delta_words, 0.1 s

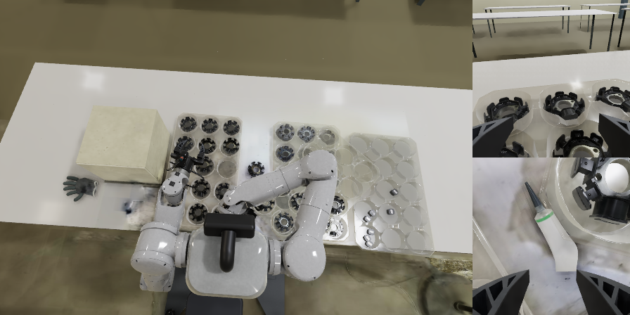R 47 1123 172, 19 98 4, 84 -14 -53, 40. L -178 1074 471, 23 28 93, 97 1 -24, 80. Camera 1201, 2 94 35, 100 -2 0

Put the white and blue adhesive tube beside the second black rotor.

R right 4 down 9 near 2 cw 2 open 1 L right 0 tipaway 0
